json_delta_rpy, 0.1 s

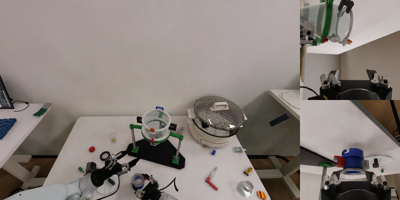R 378 63 83, 62 61 -50, -71 71 -1, 64. L 389 66 299, 29 -83 48, -3 49 87, 71. Camera 100 -9 833, 76 2 -65, 2 -100 -1

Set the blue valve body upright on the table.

{"right": {"position": {"x": 0.0, "y": 0.5, "z": -3.3}, "grip": 0.26}, "left": {"grip": 0.80}}
